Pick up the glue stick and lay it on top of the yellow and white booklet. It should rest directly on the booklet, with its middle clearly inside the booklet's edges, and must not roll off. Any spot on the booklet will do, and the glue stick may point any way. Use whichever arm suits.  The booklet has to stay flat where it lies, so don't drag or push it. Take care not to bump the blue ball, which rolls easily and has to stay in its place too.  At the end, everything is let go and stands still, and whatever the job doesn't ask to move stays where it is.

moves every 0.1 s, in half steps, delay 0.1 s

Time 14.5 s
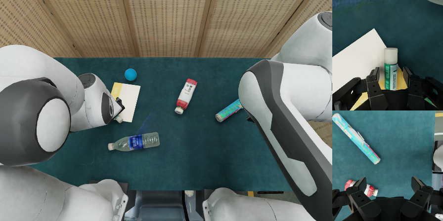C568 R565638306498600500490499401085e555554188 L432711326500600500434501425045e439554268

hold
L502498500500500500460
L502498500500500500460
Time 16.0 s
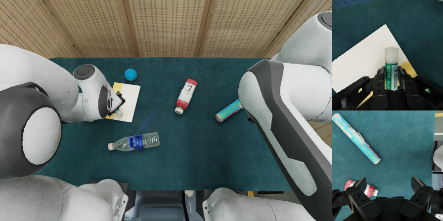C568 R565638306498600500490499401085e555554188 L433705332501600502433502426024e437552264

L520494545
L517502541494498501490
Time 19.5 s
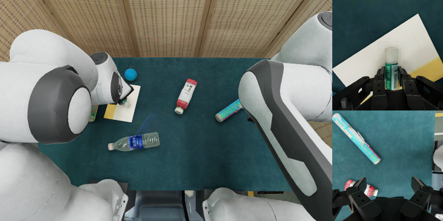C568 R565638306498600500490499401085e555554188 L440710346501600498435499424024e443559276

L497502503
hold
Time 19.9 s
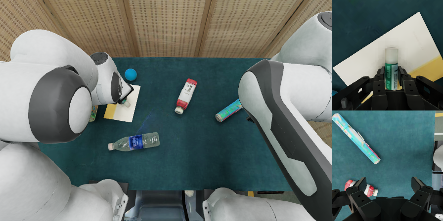C568 R565638306498600500490499401085e555554188 L440710347501600499435500424024e443559277

L498500500502504502540
L498492500502502502540
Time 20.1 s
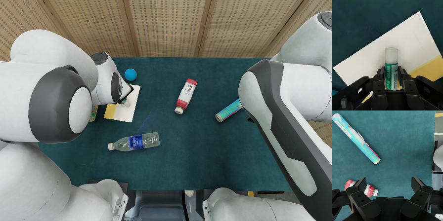C568 R565638306498600500490499401085e555554188 L440710347501600499434500425028e443559277

L498484500502502502540
L498462500502502502540
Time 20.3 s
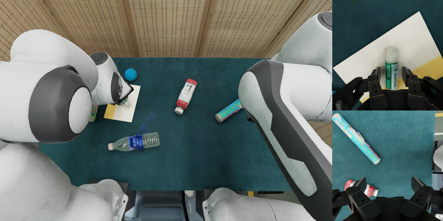C568 R565638306498600500490499401085e555554188 L440710347501600499434500425041e443559277

L498438498502502502535
L497412497502502502527
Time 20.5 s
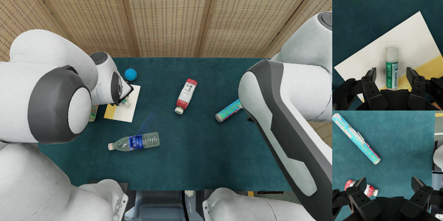C568 R565638306498600500490499401085e555554188 L440709348501600500434501425062e443558276

L498396490500500500518
L500406484498500500510
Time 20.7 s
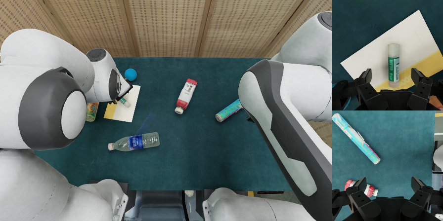C568 R565638306498600500490499401085e555554188 L440705349501600501433502426079e442556273

L499422478
L498452474
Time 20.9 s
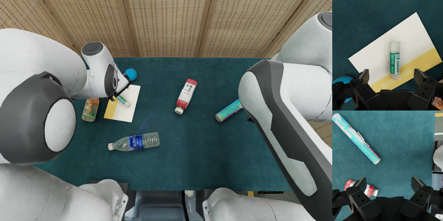C568 R565638306498600500490499401085e555554188 L440698350502600502433503426085e440554268

L498474472
L498488472
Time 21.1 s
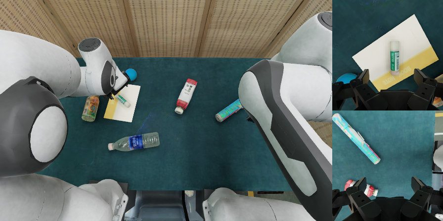C568 R565638306498600500490499401085e555554188 L440695350502600502433503426085e439552265

L498494474495498503500
L499494476497498503500
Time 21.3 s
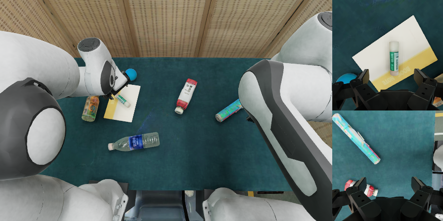C568 R565638306498600500490499401085e555554188 L440694350502600502433503426085e438552264

L498492482
L498490484
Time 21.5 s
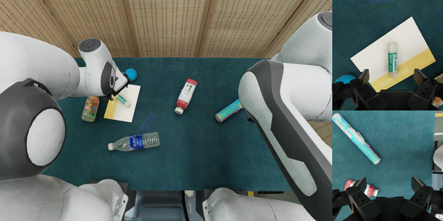C568 R565638306498600500490499401085e555554188 L440694349501600501433502426085e439552264

L497490486
L497490488
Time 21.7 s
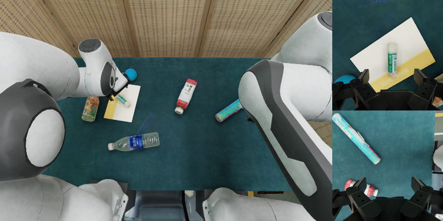C568 R565638306498600500490499401085e555554188 L440694348502600501433502426085e438552264

L497492488
L497492488
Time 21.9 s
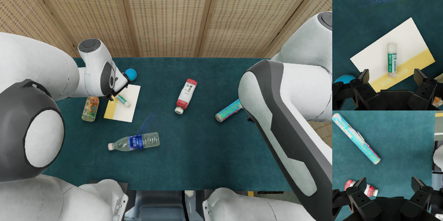C568 R565638306498600500490499401085e555554188 L440694348502600501433502426085e438552264

L497492488
L497492488
L498492490
L500492490
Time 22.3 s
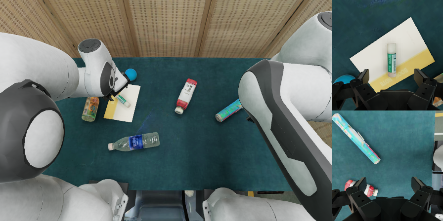C568 R565638306498600500490499401085e555554188 L440694348501600501433502426085e438552263

L500494492
L501496494
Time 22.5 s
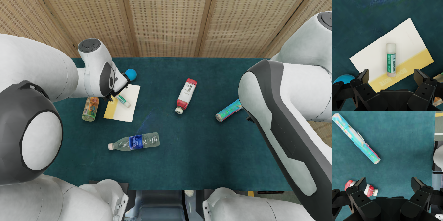C568 R565638306498600500490499401085e555554188 L440694348501600501433502426085e438551263

L499498496
L499498496
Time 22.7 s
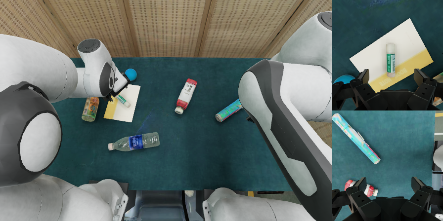C568 R565638306498600500490499401085e555554188 L440693347501600501433502426085e438551263

hold
hold
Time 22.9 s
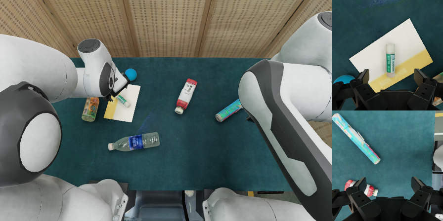C568 R565638306498600500490499401085e555554188 L440693347501600501433501426085e438551262

hold
hold
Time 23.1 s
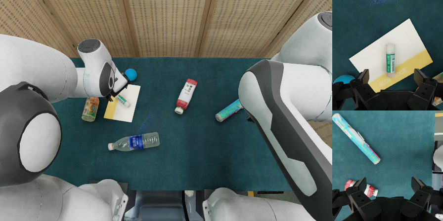C568 R565638306498600500490499401085e555554188 L440693347501600501433501425085e438551262

hold
hold
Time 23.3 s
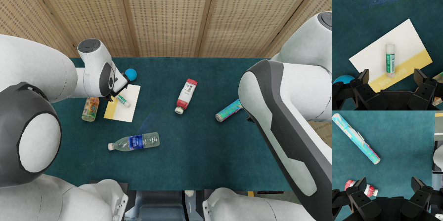C568 R565638306498600500490499401085e555554188 L440693347501600501433501425085e438551262

hold
hold
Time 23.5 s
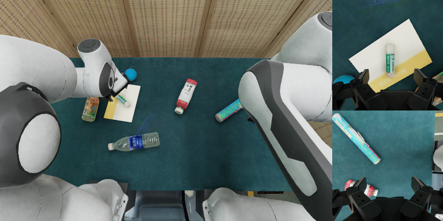C568 R565638306498600500490499401085e555554188 L440693347501600501433501425085e438551262

hold
hold
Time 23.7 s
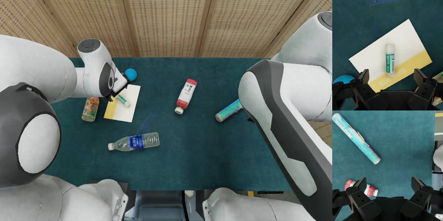C568 R565638306498600500490499401085e555554188 L440693347501600501433501425085e438551262

done
